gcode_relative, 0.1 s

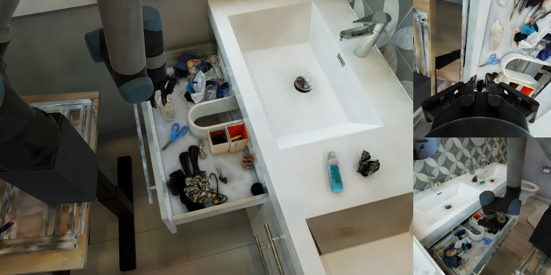R 269 224 -37, -3 -23 -97, 92 37 -12, 24. Camera 392 -331 787, 3 45 -89, 100 -6 0

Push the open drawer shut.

G91 G1 X-17.0 Y13.5 Z2.5 A1.5 B-0.6 C9.8 S24.0
